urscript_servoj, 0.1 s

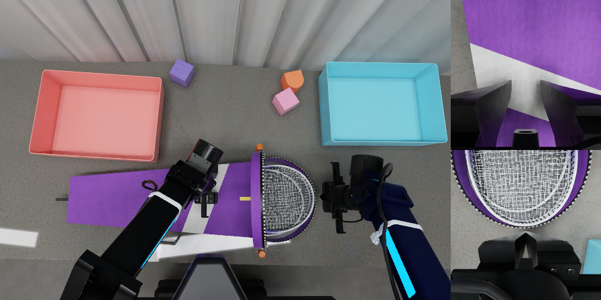R joints -12 106 65 -46 -5 78, 319 -288 115, 2 13 -99, 100 1 2, 0. L joints -29 125 83 -39 12 -120, 351 6 91, 0 -25 -97, -100 0 1, 31. Camera 307 -1 897, 17 -3 -98, 1 -100 3
servoj([-0.2017, 1.8493, 1.1288, -0.8071, -0.0905, 1.3604]) # right
rq_move(255) # right
servoj([-0.5136, 2.1882, 1.4407, -0.6852, 0.2112, -2.0980]) # left
rq_move(159) # left

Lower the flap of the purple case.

servoj([-0.0891, 1.7627, 1.2204, -0.9393, -0.0881, 1.4726]) # right
servoj([-0.5174, 2.2138, 1.4357, -0.6540, 0.2036, -2.0965]) # left
rq_move(158) # left
